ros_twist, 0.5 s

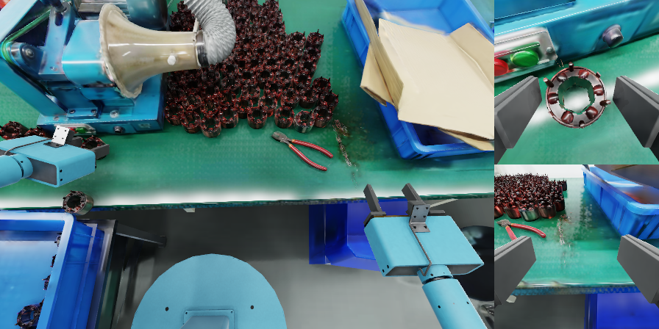R 373 -417 82, 92 1 -38, 1 -100 0, 72. L 504 228 36, 62 -18 -77, -29 -96 0, 63. Camera 248 -126 550, 37 -2 -93, -2 -100 1

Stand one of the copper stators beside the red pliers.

right_twist: {linear: {x: 0.000, y: 0.000, z: 0.000}, angular: {x: 0.00, y: 0.00, z: 0.00}}
right_gripper: {position: 0.072}
left_twist: {linear: {x: 0.004, y: -0.001, z: -0.005}, angular: {x: 0.00, y: 0.00, z: 0.00}}
left_gripper: {position: 0.062}
